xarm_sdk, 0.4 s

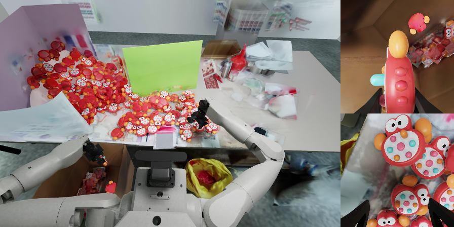R 601 -216 129, -8 13 -99, 86 51 0, 72. L 352 445 51, 5 -6 -100, -74 67 -8, 34. Camera -85 -24 1097, 63 0 -78, 4 -100 2
right.set_servo_cartesian([601.4, -216.3, 129.2, 180.0, -8.8, 120.6])
right.set_gripper_position(684)
left.set_servo_cartesian([352.2, 445.1, 50.9, -175.4, -0.8, -132.3])
left.set_gripper_position(322)

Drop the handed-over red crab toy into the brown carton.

right.set_servo_cartesian([616.0, -301.3, 91.4, 179.6, 8.3, 127.1])
right.set_gripper_position(695)
left.set_servo_cartesian([339.3, 468.5, -76.9, -178.2, -0.7, -129.9])
left.set_gripper_position(144)
